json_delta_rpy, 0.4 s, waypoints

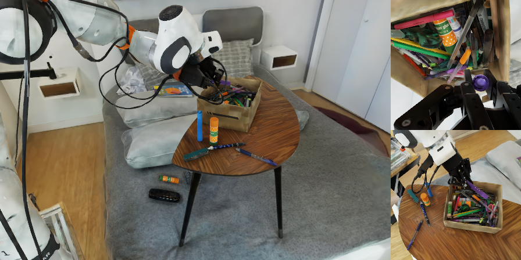R 716 148 145, 58 14 -80, -23 97 0, 18. Camera 146 -535 557, 46 67 -58, 81 -58 -2

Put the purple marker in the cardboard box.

{"arm": {"position": {"x": 2.8, "y": 0.1, "z": -14.8}, "rotation": {"roll": 0.0, "pitch": -0.1, "yaw": 0.0}, "grip": 0.01}}
